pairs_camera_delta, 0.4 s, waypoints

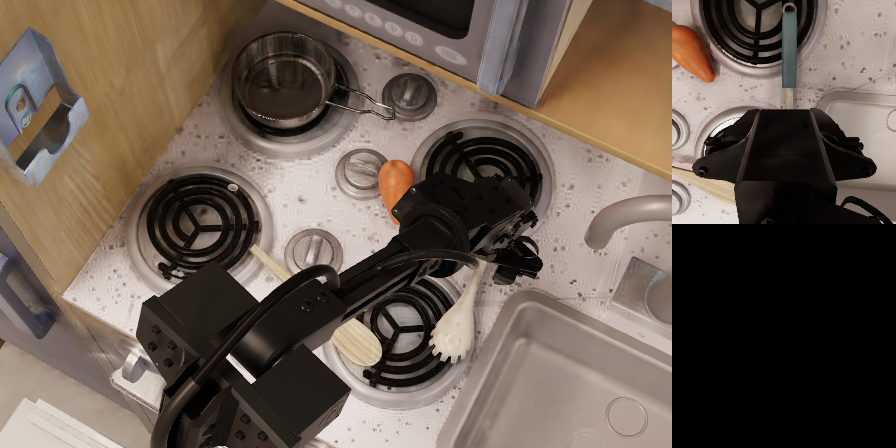R 118 29 879, 7 25 97, 92 36 -16, 40. Camera 878, 0 -41 -91

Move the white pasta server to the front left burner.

position x=+9 y=+15 z=+40 rotation rx=-0.5 ry=-0.2 rz=-0.4 grip=-1
